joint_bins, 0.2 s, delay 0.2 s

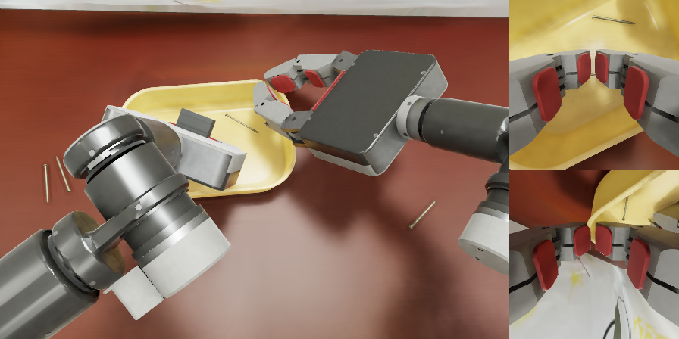R joints -45 114 -144 43 18 -45 7, 633 53 58, 47 52 -71, -74 67 0, 9. L joints -137 -104 146 -61 -22 83 -32, 559 142 12, 30 -14 -94, -45 -90 -1, 16. Camera 313 112 769, 27 -5 -96, -6 -100 3

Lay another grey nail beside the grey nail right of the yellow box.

128 128 128 128 128 128 128 22 131 133 120 121 125 128 153 40
